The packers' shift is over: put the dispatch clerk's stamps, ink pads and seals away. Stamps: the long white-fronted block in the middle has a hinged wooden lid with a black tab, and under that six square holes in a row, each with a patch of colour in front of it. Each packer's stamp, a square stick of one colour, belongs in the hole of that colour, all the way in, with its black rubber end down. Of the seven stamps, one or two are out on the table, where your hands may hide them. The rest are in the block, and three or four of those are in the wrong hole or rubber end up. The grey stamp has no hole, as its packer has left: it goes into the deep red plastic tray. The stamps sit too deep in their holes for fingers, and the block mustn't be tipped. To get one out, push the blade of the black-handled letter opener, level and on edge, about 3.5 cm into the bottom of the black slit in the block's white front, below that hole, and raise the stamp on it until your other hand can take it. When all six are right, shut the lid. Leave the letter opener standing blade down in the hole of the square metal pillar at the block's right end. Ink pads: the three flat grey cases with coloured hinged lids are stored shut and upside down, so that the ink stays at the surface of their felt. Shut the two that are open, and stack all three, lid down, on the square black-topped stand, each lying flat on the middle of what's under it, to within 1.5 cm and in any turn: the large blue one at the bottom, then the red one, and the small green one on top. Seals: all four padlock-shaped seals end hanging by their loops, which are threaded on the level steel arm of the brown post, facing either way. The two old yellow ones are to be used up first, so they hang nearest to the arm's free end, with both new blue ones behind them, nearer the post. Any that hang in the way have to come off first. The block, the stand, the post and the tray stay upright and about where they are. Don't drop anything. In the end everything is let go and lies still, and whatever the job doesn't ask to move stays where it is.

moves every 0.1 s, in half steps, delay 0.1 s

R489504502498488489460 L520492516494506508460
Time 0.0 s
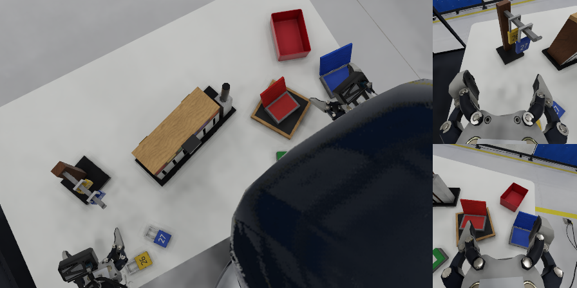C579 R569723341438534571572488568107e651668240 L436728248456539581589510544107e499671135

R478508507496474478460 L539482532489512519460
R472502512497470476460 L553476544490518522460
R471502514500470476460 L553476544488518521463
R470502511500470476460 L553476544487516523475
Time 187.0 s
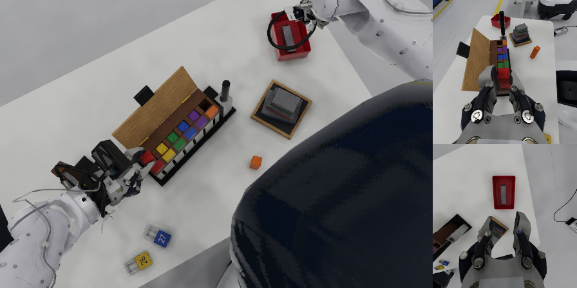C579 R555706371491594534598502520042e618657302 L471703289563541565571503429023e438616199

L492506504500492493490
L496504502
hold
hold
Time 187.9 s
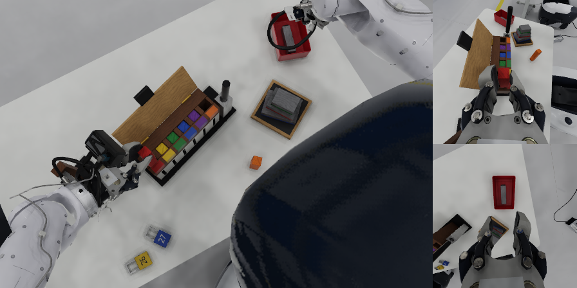C579 R555706371491594534598502520042e618657302 L469705292563544564574490434023e439618203

L498516503493500500490
L500514500
L497512501
L499510502
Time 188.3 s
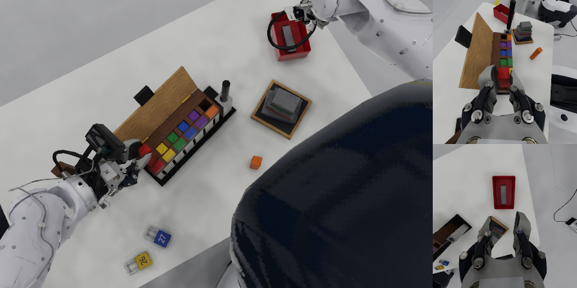C579 R555706371491594534598502520042e618657302 L469708293564546562574487434023e440619206

L501510506
L501510506
L500506507
L500504500506500502490
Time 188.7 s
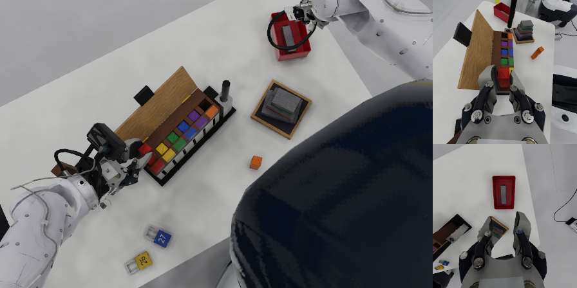C579 R555706371491594534598502520042e618657302 L469710294564547561574486434023e441621207

L501506496513500502490
L499506494507498500490
L498504496
hold
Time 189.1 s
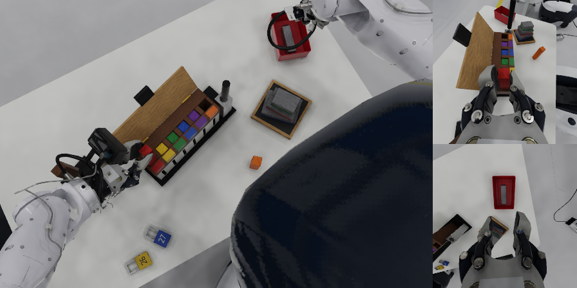C579 R555706371491594534598502520042e618657302 L469710293563544564574490433023e441622206

hold
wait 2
L498512492512500501505
L500522483523500501500
L499544484513498502500
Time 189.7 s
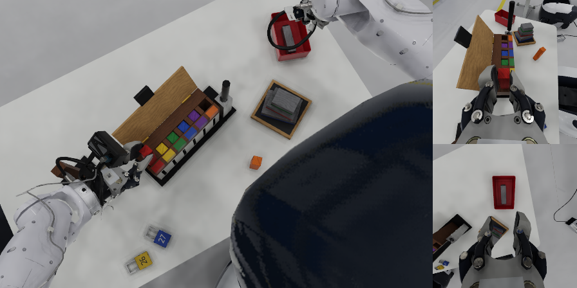C579 R555706371491594534598502520042e618657302 L469711293563539566574495433023e441624206

L499556494
L501538498500502500516
L501514498500502500516
L501500503500500500513
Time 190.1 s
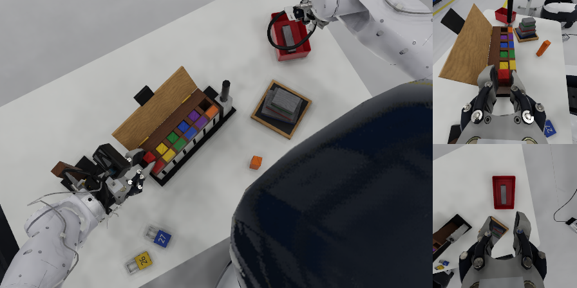C579 R555706371491594534598502520042e618657302 L469719291563537568574498433030e443631206

L503500502500500500505
hold
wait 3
L500474493499498502508
L499450484496496502508
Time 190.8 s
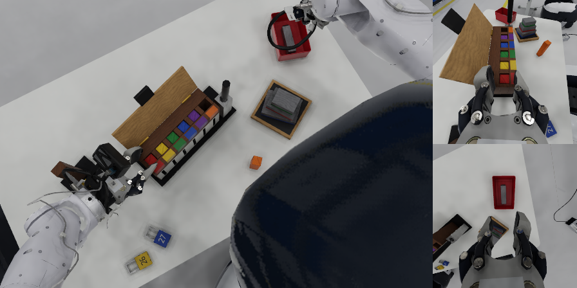C579 R555706371491594534598502520042e618657302 L469718291563538568574498433039e442630205

L522458486491492506506
L553484490484488509500e481462460
L576494489484488506500e487474469
L573488497487486505500
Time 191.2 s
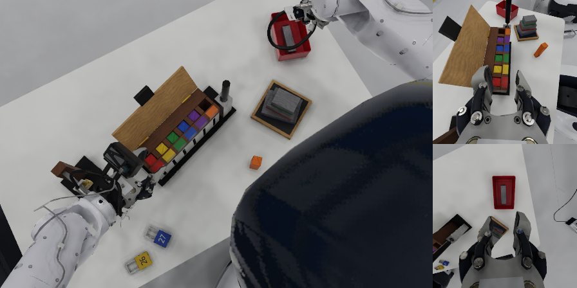C579 R555706371491594534598502520042e618657302 L475713289555547569579497439046e438621199

L574496495483486507500
L572500494483486507500
L575504493485488507500
L574508495485490507500
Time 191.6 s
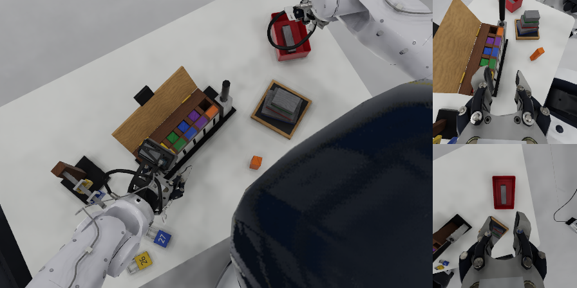C579 R555706371491594534598502520042e618657302 L489714289543559569586496450046e438617200

L574512495483490507500e509514526
L574512495483488507500e513522531
L576512496485486507500
L575516493485488507500
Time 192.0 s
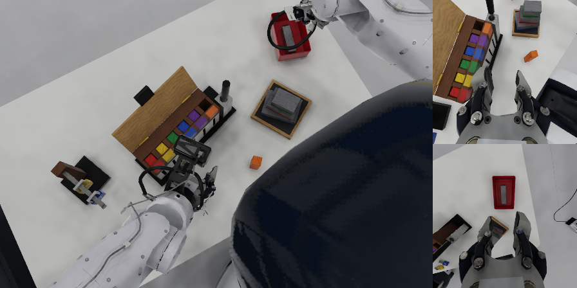C579 R555706371491594534598502520042e618657302 L502716288531570565591497460046e441620206

L573522492484490506500
L569524494484490506500
L564522495485490507500
L553522497488492506500
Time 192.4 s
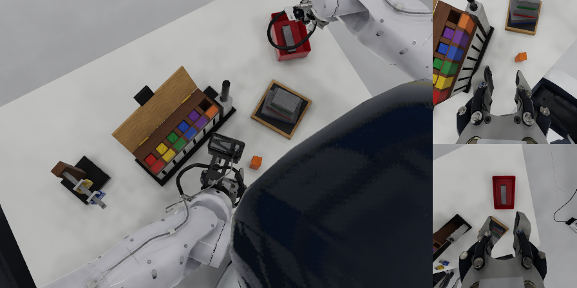C579 R555706371491594534598502520042e618657302 L515721287521578558595498469046e447624217

L540518498492494504500e528532527
L519512501496496502500e514522512
L519508501496496502500
L516510501495494504500
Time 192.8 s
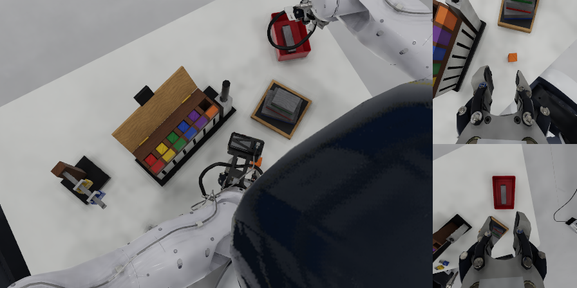C579 R555706371491594534598502520042e618657302 L523724287515582555596500474046e453630223

L520510499496496502500
L513510499496496502500
L513508499
L512508501497498501500
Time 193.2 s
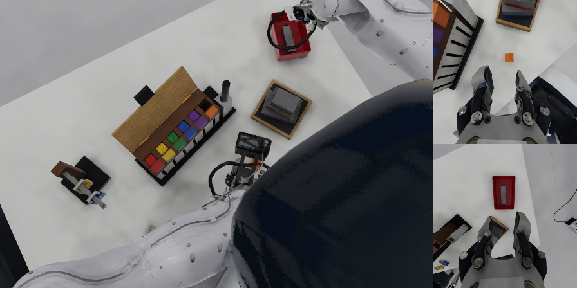C579 R555706371491594534598502520042e618657302 L526726286513584553597501476046e456631226

L512508501496496502500
L512508501496496502500
L507504500
hold
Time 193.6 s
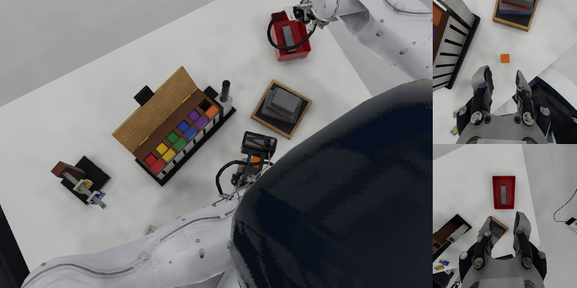C579 R555706371491594534598502520042e618657302 L529727286511585551597501477046e458633228

hold
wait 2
L502516511
L505532521
L509540523
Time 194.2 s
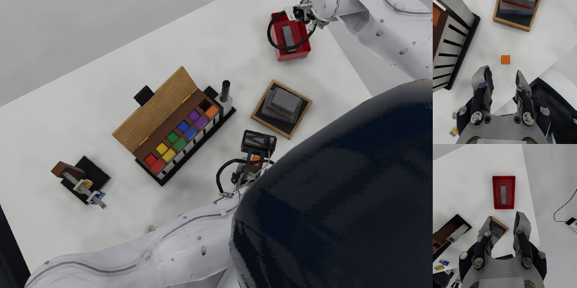C579 R555706371491594534598502520042e618657302 L529729288511585551598501478046e459634228

L507542525
L506542523
L506540523
L502524511499500502460
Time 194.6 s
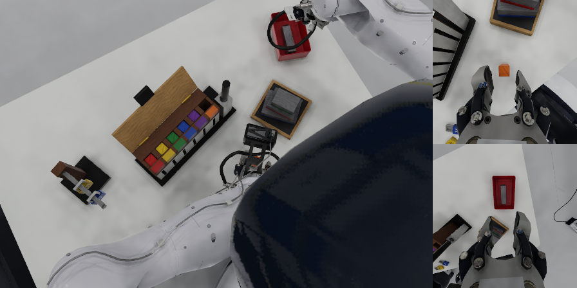C579 R555706371491594534598502520042e618657302 L530737293511585551598501478046e464639231

L499510502499500502460
L500504500500502500465
L499502497500502500479
L499502497500500500479
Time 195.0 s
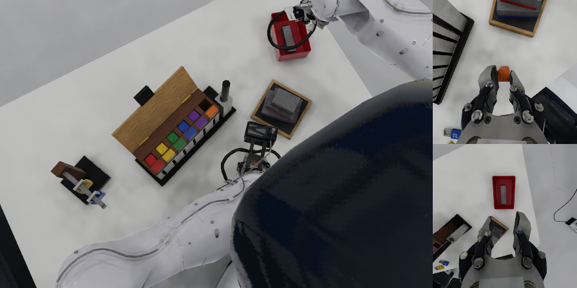C579 R555706371491594534598502520042e618657302 L531739294511585551598501478022e466640231

L499504497500500500479
L498474499
L497446501500502500490
L482416522503510499490
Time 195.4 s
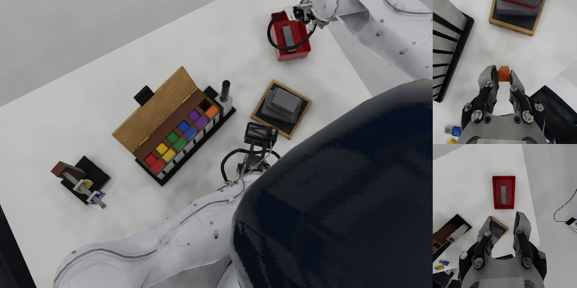C579 R555706371491594534598502520042e618657302 L531736293511586550597501477022e464638231

L467406538503516499490
L453404550503518499490
L452406552503518499490e465436481
L452420552503518502490e470452480
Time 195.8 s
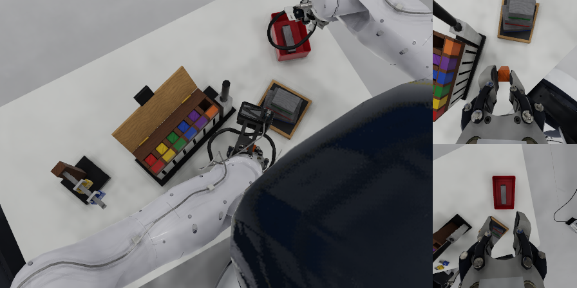C579 R555706371491594534598502520042e618657302 L524719300517586548594500465022e458624230

L454436553503518499490
L453450550503516499490
L450456548504514501490
L454464546502516501490
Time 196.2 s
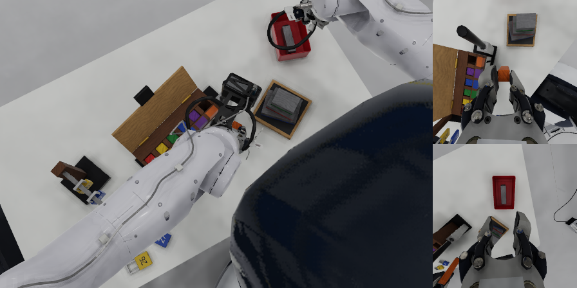C579 R555706371491594534598502520042e618657302 L516708308524586545588500452022e455616228

L453470548502516501490
L455482547504516501490
L464494541503514499490
L470500533502510501490e507518507
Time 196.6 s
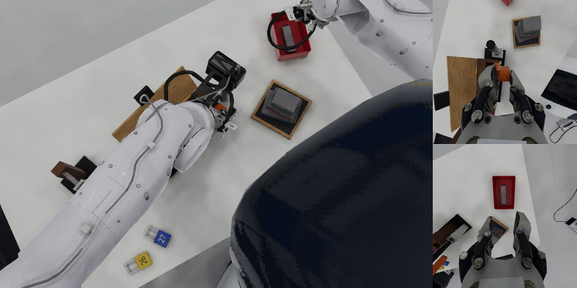C579 R555706371491594534598502520042e618657302 L507703316530585542581501441022e455614228

L482502519e503516502
L490500515501504498490
L489500516501506498490
L488500518501506498490
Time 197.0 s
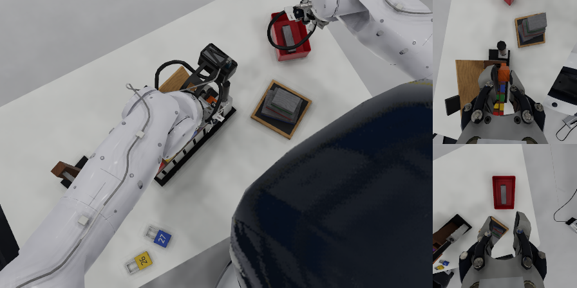C579 R555706371491594534598502520042e618657302 L503704320532586541578501437022e456616229

L490502515
L490502515500504500490
L492502512
L489502512502504501490
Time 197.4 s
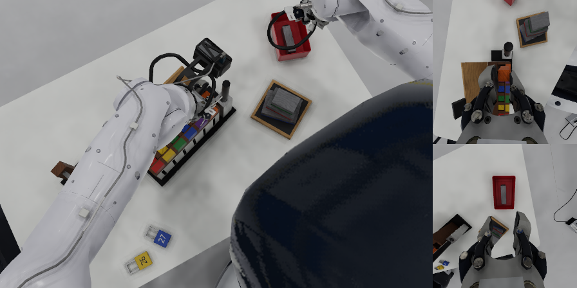C579 R555706371491594534598502520042e618657302 L501705322534585540575501434022e457617230

L492502509
L497500505
hold
hold
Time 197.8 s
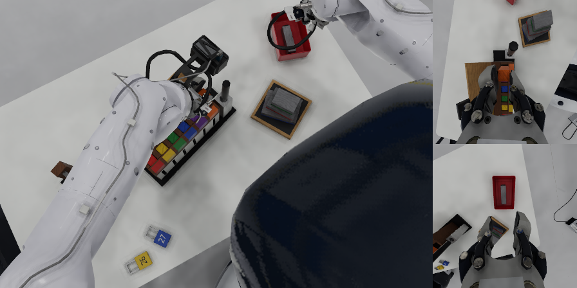C579 R555706371491594534598502520042e618657302 L499705324534585540574501433022e459618232

hold
L500508510488500499490
L498516518476500500490
L496510519484498501490
L495506514494498501490
L498512503494500498490
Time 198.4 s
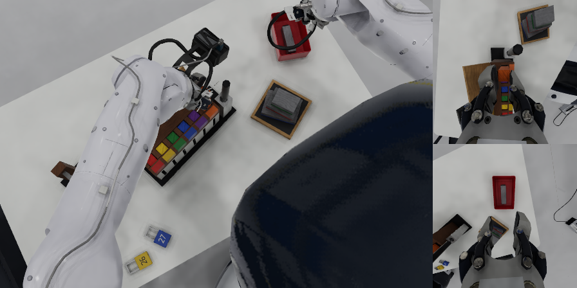C579 R555706371491594534598502520042e618657302 L499708326533590529574494433022e465620237

L502510504
L501510503
L499510502
L499508504
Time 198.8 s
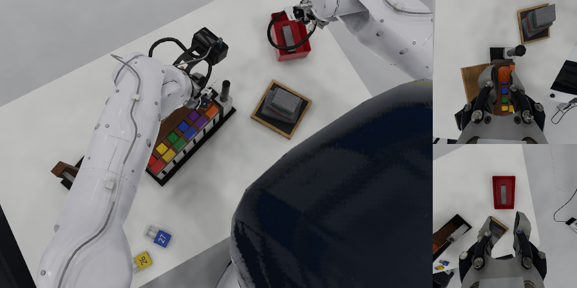C579 R555706371491594534598502520042e618657302 L499710326534590527574492433022e467622238

L498508506
L497506508
L496506502506498502490
L498506496513498502490
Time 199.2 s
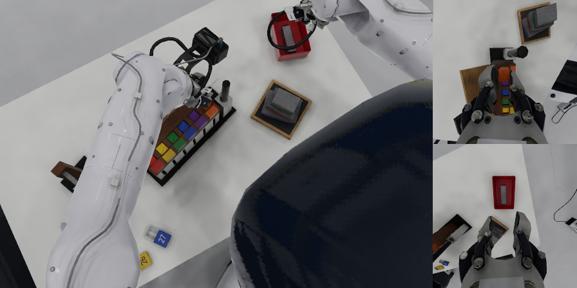C579 R555706371491594534598502520042e618657302 L499711327534590528574492433022e469623239

L496504492507500500490
L496500495
L497500498
L496500499
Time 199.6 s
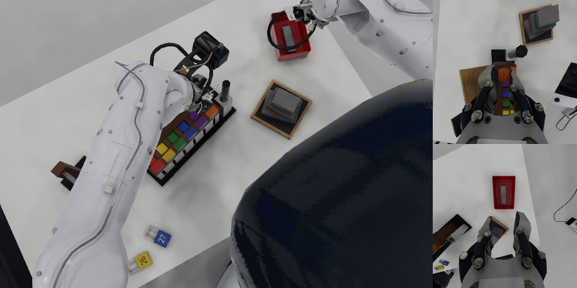C579 R555706371491594534598502520042e618657302 L499712327534588532574496433022e466623237

L496500499
L496500499
hold
L497508493509500501505
L497516486519498504500
L499530484513498502500
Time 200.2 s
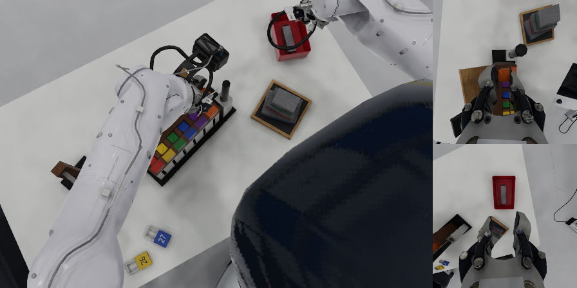C579 R555706371491594534598502520042e618657302 L499713326533587537574500433022e464623236

L501538488506502499500
L502546494
L502550497
L501532498499498502517
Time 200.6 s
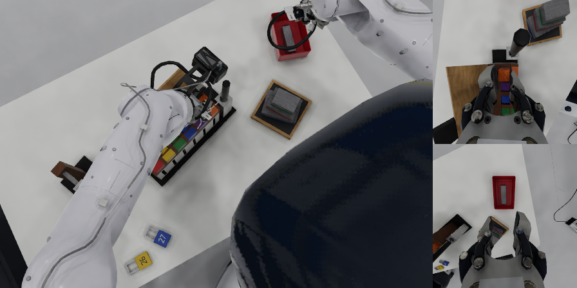C579 R555706371491594534598502520042e618657302 L499720325533585541574503433023e462626233

L500512500500498500517
L503498502501500498512
L503498502
hold
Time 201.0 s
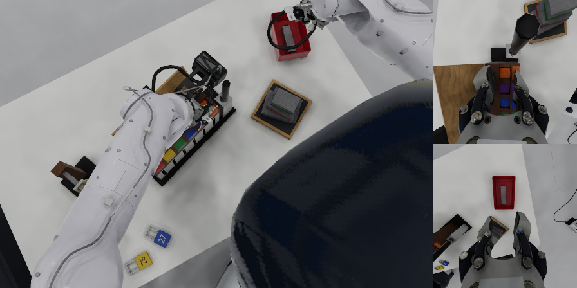C579 R555706371491594534598502520042e618657302 L498723324533585540575503433038e463628234

hold
L504498501
L498468496
L491438492
L465410495501500506521
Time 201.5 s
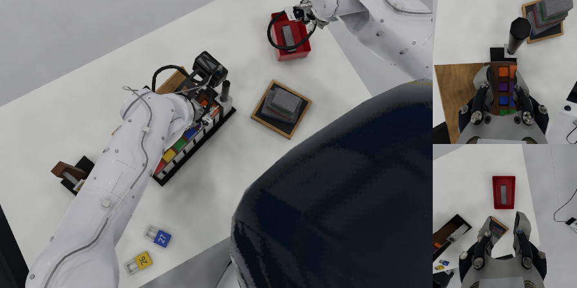C579 R555706371491594534598502520042e618657302 L498720323533586540574502433038e461625233

L447400493502500511521e455448464
L440408492502500511515e458458462
L440424492503500509505
L438448491502500511500
